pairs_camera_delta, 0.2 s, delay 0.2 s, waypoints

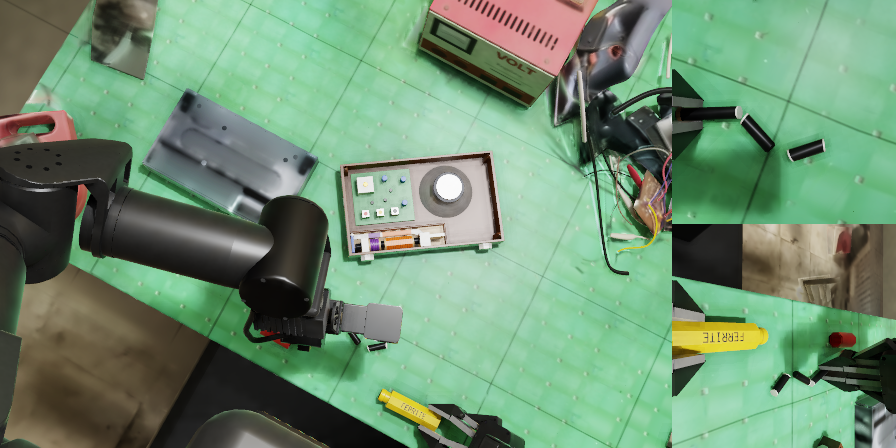R 141 282 1005, -70 -26 66, 47 -87 14, 25. L -31 140 1034, 9 18 98, -13 98 -17, 11. Camera 1059, 0 -16 -99

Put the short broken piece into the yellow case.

R: position x=+1 y=+0 z=+1 rotation rx=+0.4 ry=+0.1 rz=-0.6 grip=-25 | L: position x=-40 y=-21 z=+1 rotation rx=+0.7 ry=+2.2 rz=+14.2 grip=-11
